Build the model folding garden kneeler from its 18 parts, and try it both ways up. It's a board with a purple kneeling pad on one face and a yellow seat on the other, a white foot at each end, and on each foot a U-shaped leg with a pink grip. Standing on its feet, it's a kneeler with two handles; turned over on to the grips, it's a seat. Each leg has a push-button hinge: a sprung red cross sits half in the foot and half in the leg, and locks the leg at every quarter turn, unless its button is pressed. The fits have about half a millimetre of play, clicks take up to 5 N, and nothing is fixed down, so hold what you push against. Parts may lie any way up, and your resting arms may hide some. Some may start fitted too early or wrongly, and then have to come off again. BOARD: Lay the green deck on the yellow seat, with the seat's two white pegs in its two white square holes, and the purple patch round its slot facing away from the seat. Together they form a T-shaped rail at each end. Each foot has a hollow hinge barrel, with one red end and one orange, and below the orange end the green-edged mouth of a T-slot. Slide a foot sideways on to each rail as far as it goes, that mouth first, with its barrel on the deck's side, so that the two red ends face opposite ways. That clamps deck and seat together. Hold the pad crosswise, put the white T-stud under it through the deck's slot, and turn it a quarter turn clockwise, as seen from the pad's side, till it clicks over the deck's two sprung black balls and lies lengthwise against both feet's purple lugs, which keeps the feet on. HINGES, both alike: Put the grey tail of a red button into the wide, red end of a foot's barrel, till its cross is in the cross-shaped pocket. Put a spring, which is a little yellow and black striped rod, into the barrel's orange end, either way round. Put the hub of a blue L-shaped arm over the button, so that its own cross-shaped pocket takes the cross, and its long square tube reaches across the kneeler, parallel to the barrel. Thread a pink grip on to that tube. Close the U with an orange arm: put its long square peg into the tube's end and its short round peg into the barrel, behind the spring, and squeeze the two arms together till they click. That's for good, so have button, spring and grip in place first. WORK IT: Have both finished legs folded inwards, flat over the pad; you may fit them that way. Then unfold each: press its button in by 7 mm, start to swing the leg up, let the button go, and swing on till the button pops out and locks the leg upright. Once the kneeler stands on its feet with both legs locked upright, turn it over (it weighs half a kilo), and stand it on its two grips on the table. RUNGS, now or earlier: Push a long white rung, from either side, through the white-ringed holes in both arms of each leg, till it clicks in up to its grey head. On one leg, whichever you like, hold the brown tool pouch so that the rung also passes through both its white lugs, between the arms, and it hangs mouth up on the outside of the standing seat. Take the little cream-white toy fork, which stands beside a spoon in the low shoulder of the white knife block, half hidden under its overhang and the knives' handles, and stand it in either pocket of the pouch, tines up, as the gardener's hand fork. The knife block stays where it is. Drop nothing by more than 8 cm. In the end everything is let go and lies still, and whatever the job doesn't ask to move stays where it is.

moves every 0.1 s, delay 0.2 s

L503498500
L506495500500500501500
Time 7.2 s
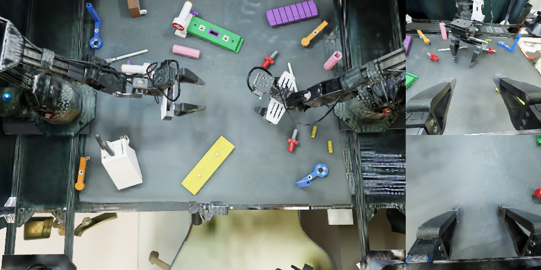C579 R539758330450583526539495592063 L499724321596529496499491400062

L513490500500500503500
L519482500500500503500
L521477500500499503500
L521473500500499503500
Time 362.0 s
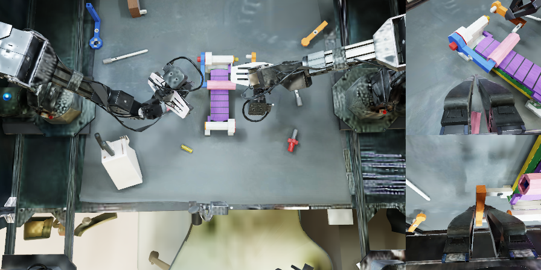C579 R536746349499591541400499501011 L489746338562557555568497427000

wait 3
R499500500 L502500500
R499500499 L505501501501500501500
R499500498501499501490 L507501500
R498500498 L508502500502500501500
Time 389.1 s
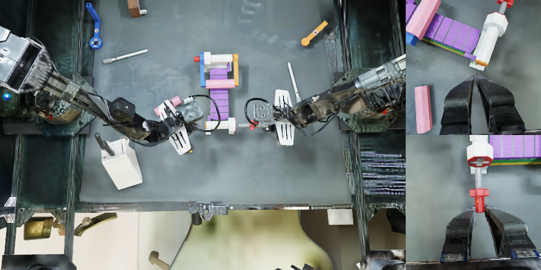C579 R539747305449586499497499600013 L493746305560577521541493409000

L506500500
R499500502 L506500500
R499500502 L506499500500500501500
R497500502 L504499500
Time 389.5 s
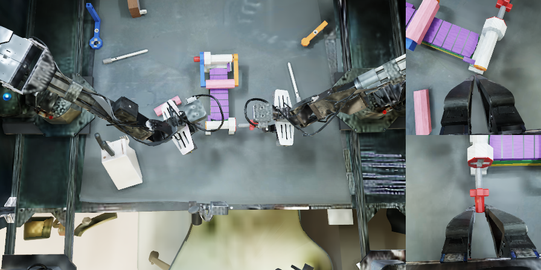C579 R539747305449586499496498600013 L495746305559577522541494409000

R497501502 L502500501
R498501503 L502500500
R498500502
hold
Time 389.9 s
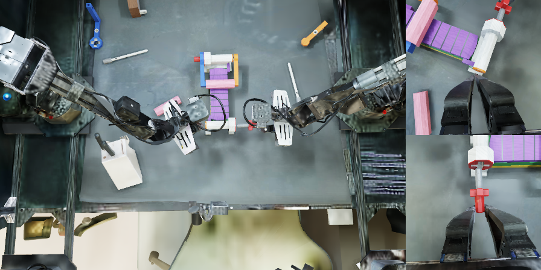C579 R538747305449586499496498600013 L496746305559578521541494409000

R500501502
R500501502
R501501503
R501501502
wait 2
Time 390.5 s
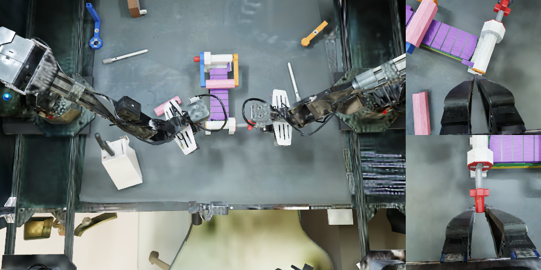C579 R537747305449586500496498600013 L496746305559578521541494409000

hold
R499500500
R498500500
R495500500
R493499501
R493499501
R494499500
R493499500
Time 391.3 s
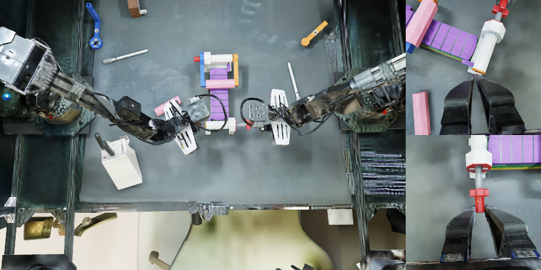C579 R536747306449586500497498600014 L496746305559578521541494409000

R494499499
R494499500
R494499500
R493499500
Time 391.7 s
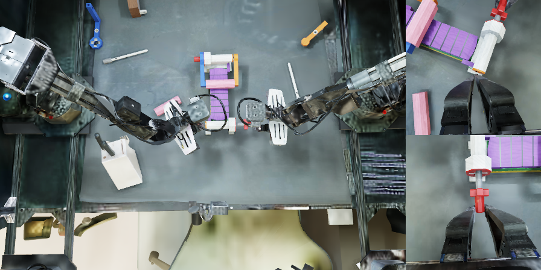C579 R534747306449586500497498600014 L496746305559578521541494409000

R493498499
R493499499
R493499499
R492499500
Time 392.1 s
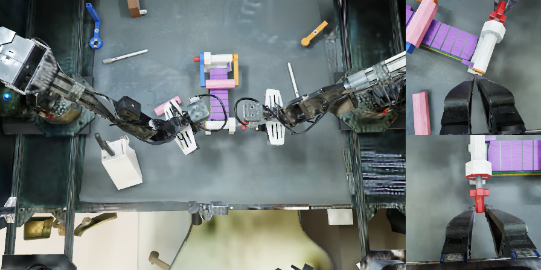C579 R533747306450586500497498600014 L496746305559578521541494409000

R492499500
R492499501
R494499501
R494499501
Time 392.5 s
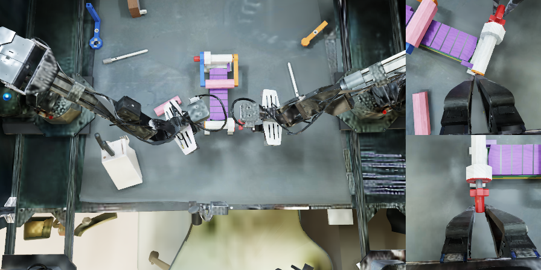C579 R530747305449586500496498600014 L496746305559578521541494409000

R494500500
R493500500
R494500501
R494499501
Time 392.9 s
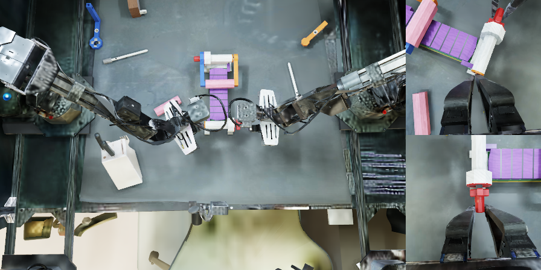C579 R529747305449586500497498600014 L496746305559578521541494409000

R494499500
R493500501
R493500501
R500500500
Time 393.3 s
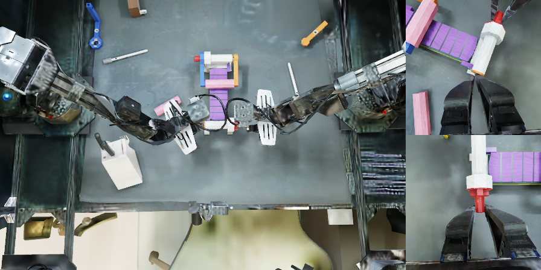C579 R527747305450586500497498600014 L496746305559578522541494409000

R500500500
hold
hold
R499500500
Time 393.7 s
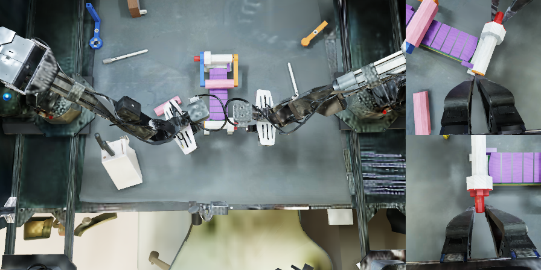C579 R527747305450586500497498600013 L496746305559578522542494409000

R497500500
R495500500
R493499500
R492500500
R493499501
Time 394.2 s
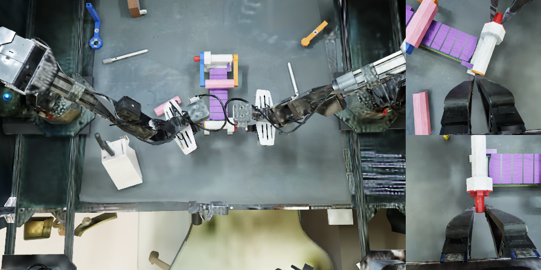C579 R526747305449586500497498600013 L496746305559578522541494409000

R500500500
R500500500
hold
hold
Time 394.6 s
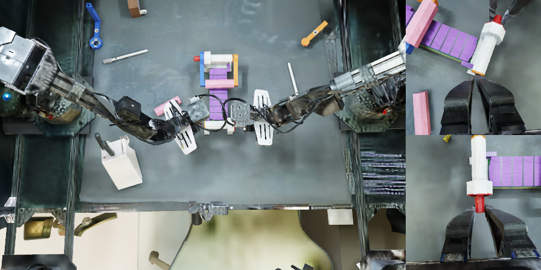C579 R525747305449586500497498600013 L496746305559578522541494409000

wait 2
R501500500
R502500500
R503501500
R503500500
R503500500500500500514
R502500500500500500511
R502500500500500499508
R502500499
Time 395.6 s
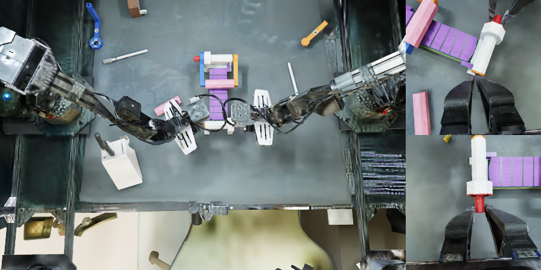C579 R525747305449586500497498600019 L496746305559578521541494409000

R502500500
hold
hold
hold
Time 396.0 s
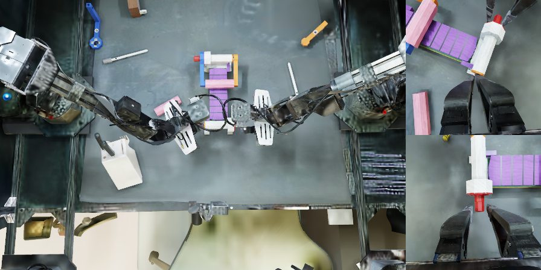C579 R525747305450586500497498600023 L496746305559578521541494409000

hold
hold
R502495499
R504492500
R508485500 L495500500
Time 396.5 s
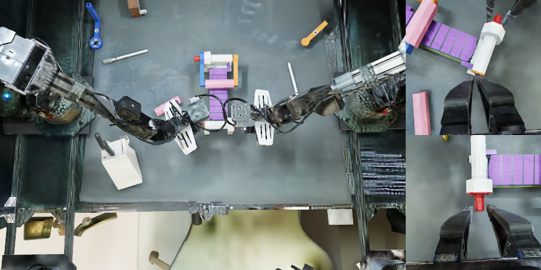C579 R526747305450587500497498600023 L496746305559578521541494409000

R512481499 L490499500
R511483498 L478497509500501501535
R509488497 L467495516500502503535
R506494497 L475496512500502502525
